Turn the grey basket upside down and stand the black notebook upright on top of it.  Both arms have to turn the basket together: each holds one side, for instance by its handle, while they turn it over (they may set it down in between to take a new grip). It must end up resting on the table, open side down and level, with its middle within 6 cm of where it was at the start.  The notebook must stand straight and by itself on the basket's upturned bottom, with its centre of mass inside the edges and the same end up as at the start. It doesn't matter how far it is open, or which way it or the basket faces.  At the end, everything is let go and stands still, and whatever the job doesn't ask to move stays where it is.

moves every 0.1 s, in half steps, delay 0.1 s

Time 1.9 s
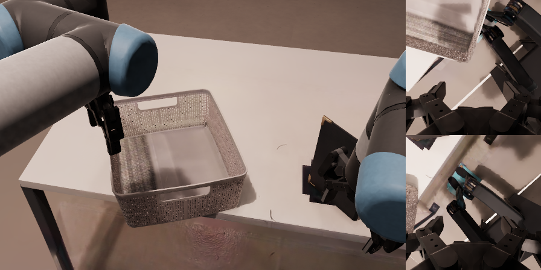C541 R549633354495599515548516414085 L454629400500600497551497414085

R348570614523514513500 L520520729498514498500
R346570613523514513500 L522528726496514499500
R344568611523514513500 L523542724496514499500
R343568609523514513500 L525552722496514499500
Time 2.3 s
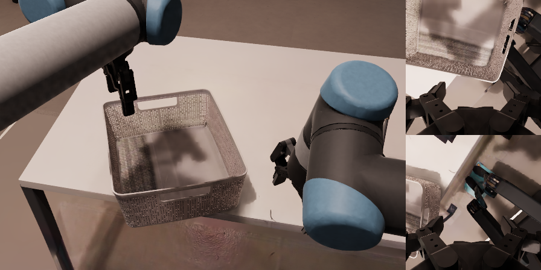C541 R532640368492596526542527413085 L457631427501600496546496411085

R343568607523514513500 L528564719496514499500
R343568607523514513500 L529574715496514499500
R344568605523514513500 L531588710495516497500
R347568606525516513500 L532598706495516497500
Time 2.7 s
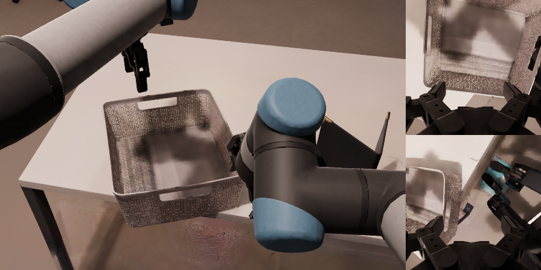C541 R514647382488592537535538414085 L461637454501600495540495409085

R360566599527516513500 L530606688495518497500
R374564590527516513500 L530610669495520497500
R405556571525516511500 L524600630495520497500
R430548554523514511500 L517592597495522497500
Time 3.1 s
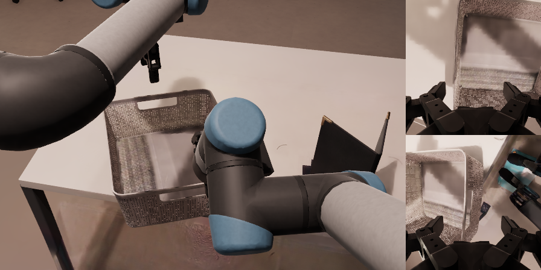C541 R497654394487587548527550417085 L465648477502600493533493406085

R456534534516510509500 L509568560496516499500
R476524520509506506500 L503546532498512498500
R488518509 L499528516498506500500
R494514501 L499518506
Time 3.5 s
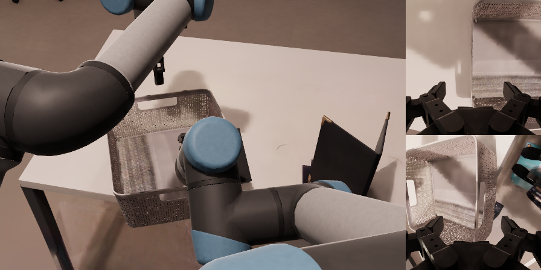C541 R490658400486582556521557421085 L467656486503600492526492404085

R498512498 L498512502
R497512497 L498508500
R499510496 L498506498
R499508496 L498504498
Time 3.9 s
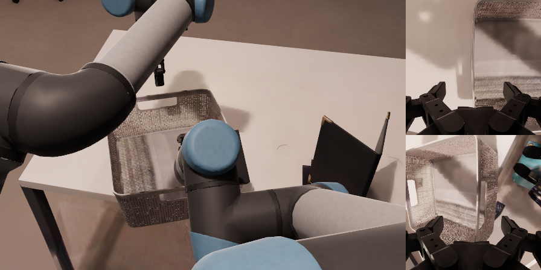C541 R490659400485581556520558421085 L468657487502600492525492404085

R500506498
hold
hold
hold
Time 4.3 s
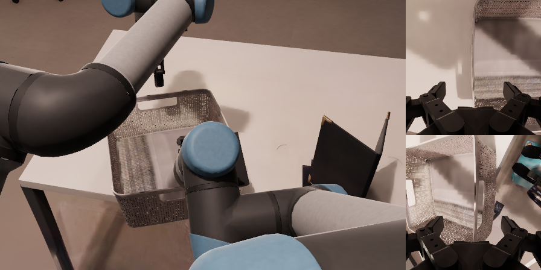C541 R490660400485582555520557421085 L467658487502600492525491404085

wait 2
R497508503 L498512498
R495518507 L496522499
R490540519500500500484 L493546497500500500484
R488556529500500500484 L493564497500500500484
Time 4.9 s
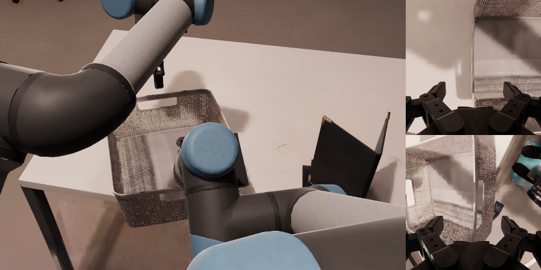C541 R490661400485582555520557421085 L467660487502600491525491404085

R486564538500500500469 L495572497500500500469
R486568542502500500469 L497574497502500500469
R488558539502500500460 L499564496502500500466
R489548533502500500469 L499552496502500500469
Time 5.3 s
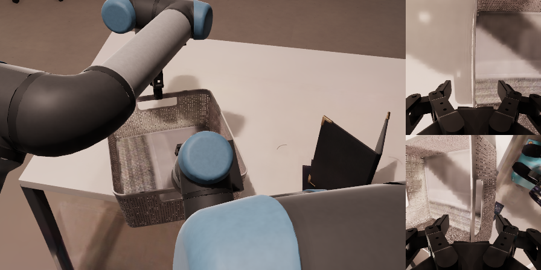C541 R488668403486582555521557420066 L466668486502600491525491404063

R493530524502500500460 L502532498502500500460
R496516517500500500460 L502516500502500500460
R498508511500500500460 L502504500502500498460
R497502507500500500462 L502498502502502498462
